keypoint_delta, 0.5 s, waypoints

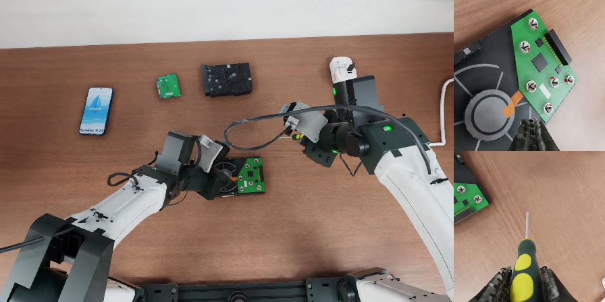R 169 616 269, -29 88 38, 49 -21 85, 19. L -9 730 203, 69 71 15, 66 -53 -54, 3. Camera 788, -1 93 36, 100 1 0

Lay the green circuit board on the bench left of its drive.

R549555472480456566473469525 L572458516442547513413544506
